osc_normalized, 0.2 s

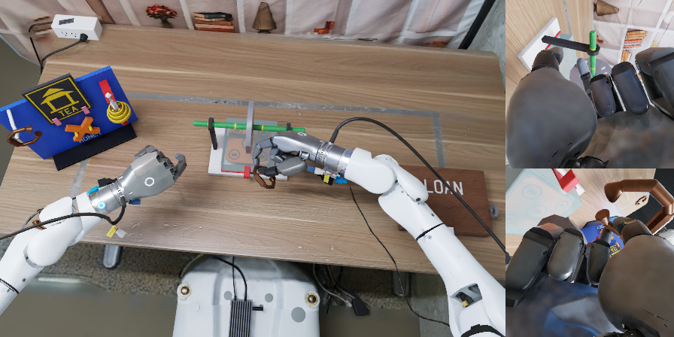R 478 -10 170, -34 66 -67, -91 -40 7, 5, tips -53 -157 226, -54 -171 227, -28 -136 138, -7 -141 132, 7 -153 121. L 493 201 157, 80 -3 -59, 40 -72 57, 23, tips -63 150 220, -63 183 219, -32 148 126, -15 158 120, 5 161 111. Camera 110 -17 1036, 39 2 -92, 5 -100 0

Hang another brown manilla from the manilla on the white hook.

[0.005, -0.006, 0.006, -0.003, -0.002, -0.002, 1.00, 0.000, 0.000, 0.000, 0.000, 0.000, 0.000, 0.000, 0.000, 0.000, 0.000, 0.000, 0.000, 0.000, 0.000, 0.000, -0.071, -0.324, 0.054, -0.186, 0.217, -0.162, 0.45, 0.000, 0.000, 0.000, 0.000, 0.000, 0.000, 0.000, 0.000, 0.000, 0.000, 0.000, 0.000, 0.000, 0.000, 0.000]
